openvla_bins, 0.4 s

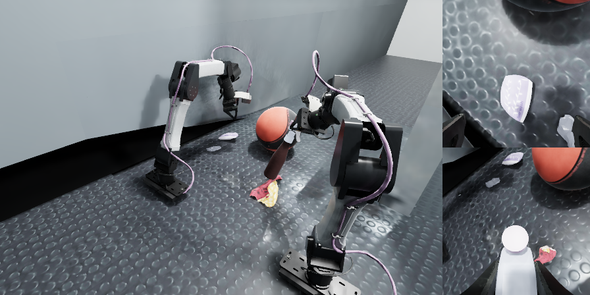R 257 -68 861, -39 18 90, 91 20 35, 24. L 68 -174 1230, 31 73 61, -12 66 -74, 82. Camera 691, 0 -84 -54

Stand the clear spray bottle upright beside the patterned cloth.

133 165 113 143 146 95 0 126 148 161 123 125 140 234
